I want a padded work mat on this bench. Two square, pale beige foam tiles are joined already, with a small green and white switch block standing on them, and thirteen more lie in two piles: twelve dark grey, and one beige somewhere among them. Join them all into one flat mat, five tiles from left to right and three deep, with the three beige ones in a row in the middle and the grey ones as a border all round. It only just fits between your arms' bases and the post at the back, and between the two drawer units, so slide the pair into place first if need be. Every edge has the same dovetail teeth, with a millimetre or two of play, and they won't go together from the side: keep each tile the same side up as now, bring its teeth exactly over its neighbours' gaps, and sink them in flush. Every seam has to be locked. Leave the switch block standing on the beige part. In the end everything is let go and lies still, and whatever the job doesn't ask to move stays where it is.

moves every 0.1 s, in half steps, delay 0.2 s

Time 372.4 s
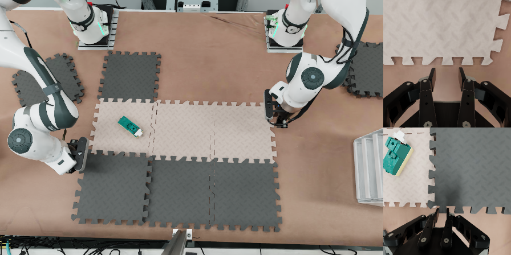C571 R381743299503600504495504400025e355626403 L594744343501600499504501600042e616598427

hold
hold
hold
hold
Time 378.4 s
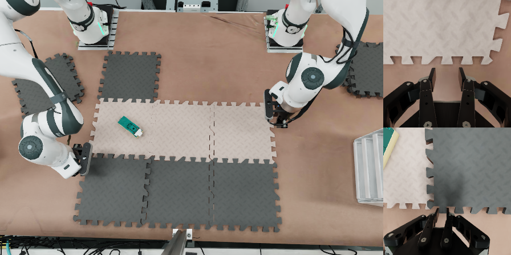C571 R378754298499600505494505400025e356633400 L594744343501600499504501600042e616598427

R499496503
R499496503
R496500501
R494502502498498501490
R493506503
R491508504496496500490
R489510504
R488510507496496500490
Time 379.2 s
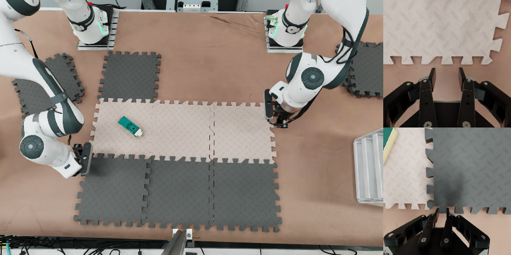C571 R378755298499600504494504400025e356633400 L594744343501600499504501600042e616598427

R488506507
R490504506
R490500506
R491496504
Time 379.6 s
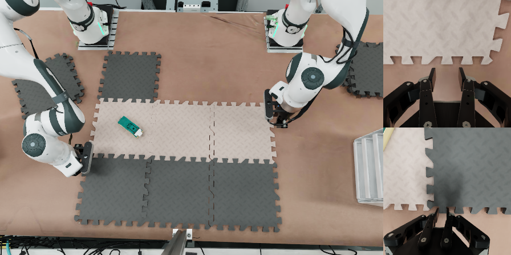C571 R378757298499600502495502400025e355633400 L594744343501600499504501600042e616598427

R491494504500498500514
R491494504500498500510
R491494504500498500510
R491494504
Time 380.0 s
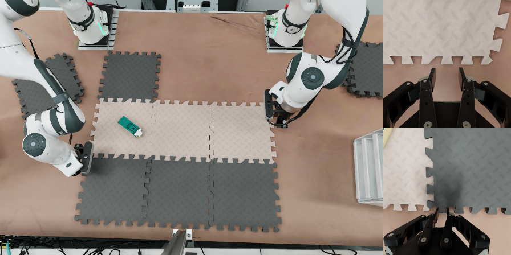C571 R377758298499600502496502400029e355633400 L594744343501600499504501600042e616598427

R493494503
R496494501
R501494502
R503496501
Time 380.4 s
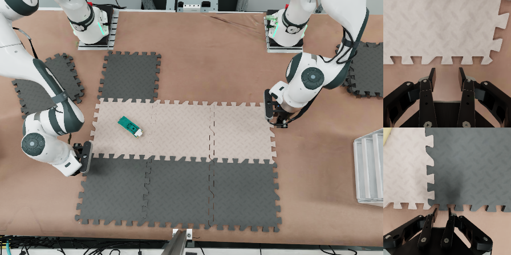C571 R376757298498600502496502400035e355633400 L594744343501600499504501600042e616598427

R505500502
R504502500
R504502500
R502510499
